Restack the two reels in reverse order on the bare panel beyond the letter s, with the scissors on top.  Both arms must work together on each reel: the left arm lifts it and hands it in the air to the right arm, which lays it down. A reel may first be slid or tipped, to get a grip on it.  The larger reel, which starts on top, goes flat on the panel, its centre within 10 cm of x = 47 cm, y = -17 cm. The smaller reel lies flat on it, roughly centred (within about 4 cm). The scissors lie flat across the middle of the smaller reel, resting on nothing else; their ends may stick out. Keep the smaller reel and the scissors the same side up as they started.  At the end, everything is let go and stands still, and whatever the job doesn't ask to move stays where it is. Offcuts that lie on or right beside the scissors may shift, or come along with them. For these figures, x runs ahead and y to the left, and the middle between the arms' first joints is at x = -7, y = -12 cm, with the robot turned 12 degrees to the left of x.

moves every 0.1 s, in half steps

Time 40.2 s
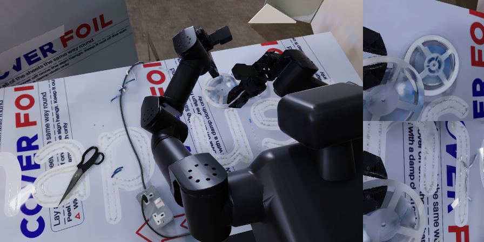C565 R548732378456589487472500596013e643683343 L538731416545589511526499403014e492672326

L500498503500500500505
L496500505
L495502504
L495502504
L495486504
L495470504
R510502510500504500490 L465464487504494501500
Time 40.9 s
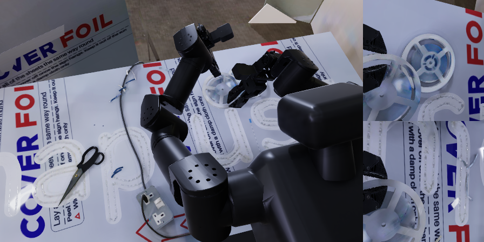C565 R548732378456589487472500596013e643683343 L539728415546588510525498403020e492671327

R521504518500508500490 L438466466504490501500
R545514540500518500490 L404490442503486500505
R564522555500526500490 L393506429504484498505
R584528572498534499490 L382516421504482498508
R590532577497538500490 L385514420504482498505e418518392
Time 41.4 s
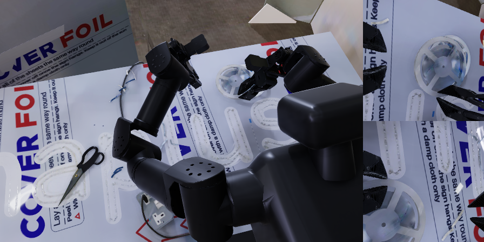C565 R562735392453588497492499600013e649683339 L516725399547587518536500407026e472678306

R579534565497532500490 L383514419503482500507e425510390
R563534546497524500490 L381514419503482500505
R531538523498514499490 L382514421503482500507
R512542507 L379516421503482500505
R499534494 L381516419503482500506
